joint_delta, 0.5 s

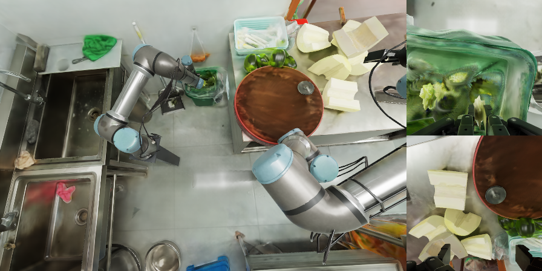R joints 44 -127 110 -95 -70 -42, 375 -512 430, 50 -1 -87, 0 100 -1, 87. L joints 69 -11 76 -162 -90 -36, 715 314 -355, 11 -4 -99, -25 97 -6, 16. Camera -118 3 980, 24 11 -96, 16 -99 -7

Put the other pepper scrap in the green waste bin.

R500500500500500500501 L482530480485502507484
